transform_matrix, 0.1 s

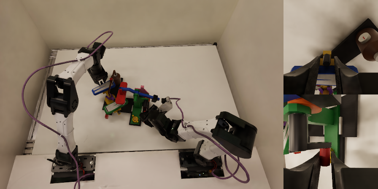R 220 -38 70, 78 37 -50, -12 -69 -71, 16. L 426 193 87, 22 13 -97, 51 -86 0, 27. Camera -169 -24 945, 51 -1 -86, -4 -100 -1
right matrix: 0.614 -0.124 0.779 0.220 -0.614 -0.695 0.374 -0.038 0.495 -0.708 -0.503 0.070; gripper: 0.016
left matrix: 0.831 0.511 0.219 0.426 0.495 -0.860 0.126 0.193 0.253 0.004 -0.968 0.087; gripper: 0.027

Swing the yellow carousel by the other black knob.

right matrix: 0.615 -0.125 0.779 0.220 -0.613 -0.696 0.373 -0.038 0.495 -0.707 -0.505 0.070; gripper: 0.014
left matrix: 0.831 0.511 0.221 0.426 0.495 -0.860 0.126 0.194 0.254 0.005 -0.967 0.087; gripper: 0.023
